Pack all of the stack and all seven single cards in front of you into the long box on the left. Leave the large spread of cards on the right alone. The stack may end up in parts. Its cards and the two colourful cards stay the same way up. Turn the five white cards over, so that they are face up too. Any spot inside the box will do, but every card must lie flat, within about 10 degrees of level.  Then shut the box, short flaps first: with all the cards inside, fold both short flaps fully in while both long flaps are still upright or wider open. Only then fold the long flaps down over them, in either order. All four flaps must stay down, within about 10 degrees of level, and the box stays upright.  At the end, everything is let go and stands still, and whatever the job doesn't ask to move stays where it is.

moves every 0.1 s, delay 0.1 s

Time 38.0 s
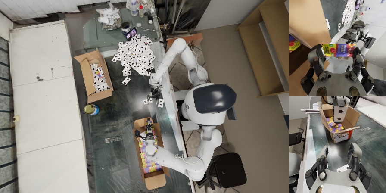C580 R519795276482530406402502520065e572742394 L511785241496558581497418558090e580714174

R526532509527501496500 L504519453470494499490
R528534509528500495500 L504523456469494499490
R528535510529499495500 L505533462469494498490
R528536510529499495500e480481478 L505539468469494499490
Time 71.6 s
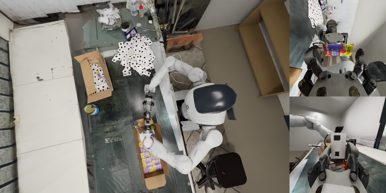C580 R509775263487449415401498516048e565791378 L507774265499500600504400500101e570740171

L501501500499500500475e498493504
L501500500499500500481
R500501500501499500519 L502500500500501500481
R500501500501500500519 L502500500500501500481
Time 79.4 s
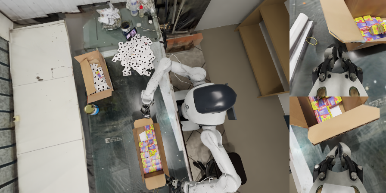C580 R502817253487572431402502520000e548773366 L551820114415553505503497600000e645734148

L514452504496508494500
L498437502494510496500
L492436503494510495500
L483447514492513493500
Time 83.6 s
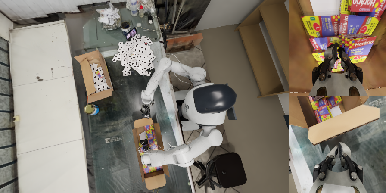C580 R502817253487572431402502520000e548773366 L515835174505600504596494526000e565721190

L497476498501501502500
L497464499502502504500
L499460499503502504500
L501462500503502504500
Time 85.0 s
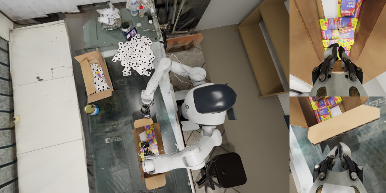C580 R502817253487572431402502520000e548773366 L514805176499599510598498522000e575705194

L517459484503485508500e515478530
L525475481507479512500
L528488483511477513500
L534494468512477512500
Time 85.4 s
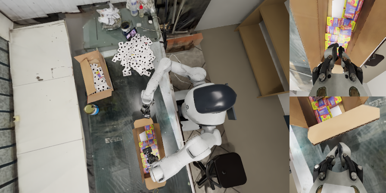C580 R502817253487572431402502520000e548773366 L520791172482597517590509543000e580697206

L536495453511478512500
L535496446511478513500
L533496445512478513500e539497449
L533497443512478513500e542502448
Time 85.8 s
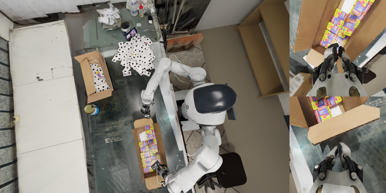C580 R502817253487572431402502520000e548773366 L533790154459588523570514570000e592692193

L531496443511478514500
L530495442511478513500
L532496441511479513500
L531505445510479513500e536520462
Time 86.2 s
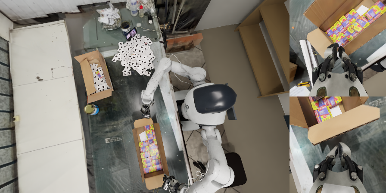C580 R502817253487572431402502520000e548773366 L546788131436574521542511590000e607696174

L530513449510478512500e534524465
L522535470509483510500
L516555487506488507500
L511565497507490506500
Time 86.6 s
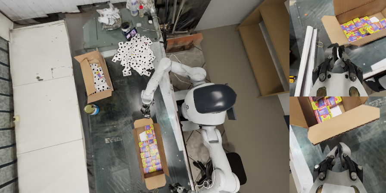C580 R502817253487572431402502520000e548773366 L555798115421560510516504599000e618706160

L509565499507490506500
L490548499504493504500
L473531499502496502500
L465513497
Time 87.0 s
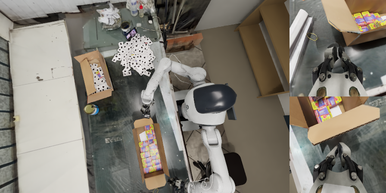C580 R502817253487572431402502520000e548773366 L554821114417555505504497600000e621721150

L468507498
L477502498
L486501499
L494502499
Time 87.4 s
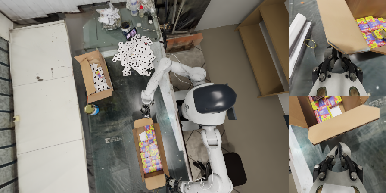C580 R502817253487572431402502520000e548773366 L543823114416554505503497600000e622728147

L498501499
L501501498
L501501498
hold
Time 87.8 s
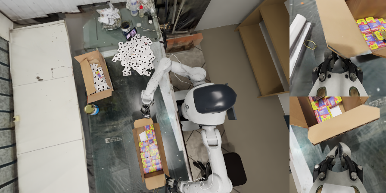C580 R502817253487572431402502520000e548773366 L542824114416554504503497600000e622728147

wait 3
L501495497501501498500
L501490494501501497500
L500480491500502496500
L500474493500503495500
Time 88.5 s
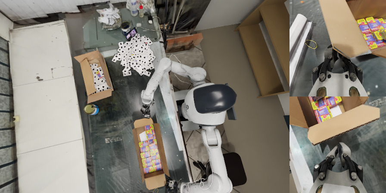C580 R502817253487572431402502520000e548773365 L542821112418556506504495600000e621726148

R501496495 L497469496500503496500
R502493491 L497470500500503495500
R503485484501499500500 L495472505500503494500
R503480481 L493472510501503494500
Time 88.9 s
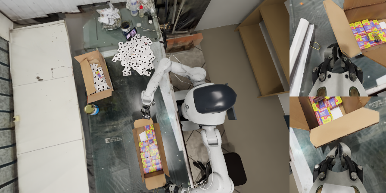C580 R503815251487572432402502520000e547772364 L541810111423563509507494600000e618718152

R503475479502499501500 L492476516501504492500e496479514
R502476481503498501500 L490478519501504491500e496480515
R502476478502498501500 L487478523501504491500
R502479476502499501500 L488482524501505490500
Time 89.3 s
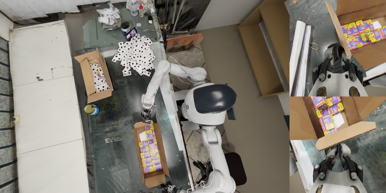C580 R504807244488574434402501519000e543768356 L538800117432572514511491599000e615709158

R504484473502498501500 L488490526500505488500
R504488472502498501500e494497471 L488495526499505488500e489490512
R504494472503499501500e495500469 L487500528499505487500e492494508
R506499470502499500500 L484501527499504488500
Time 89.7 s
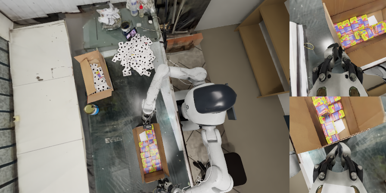C580 R505802234488577437401499517000e540765345 L534797127446583517515489598000e607703165

R506506471502498500500 L484507526498505487500
R504510473503498501500 L486513523497505486500e479504506
R503515476504498501500 L488518520497505490500e489508498
R503519478504498500500 L487519519498505495500
